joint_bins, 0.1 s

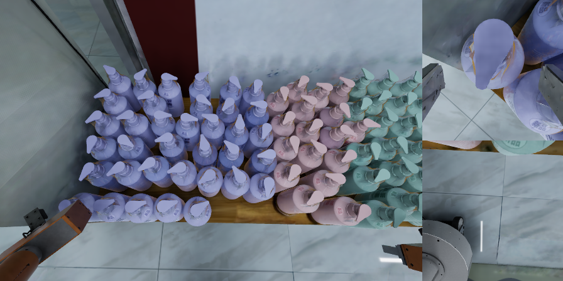R joints 74 24 -43 -115 92 67 63, 358 -448 230, 2 4 -100, -1 -100 -4, 84. L joints 7 93 -70 -113 28 135 -51, 456 363 242, 40 30 -87, 60 -80 1, 54. Camera 445 24 750, 36 -3 -93, -4 -100 2

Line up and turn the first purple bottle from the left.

128 128 128 128 128 128 128 255 130 128 127 131 127 122 127 158
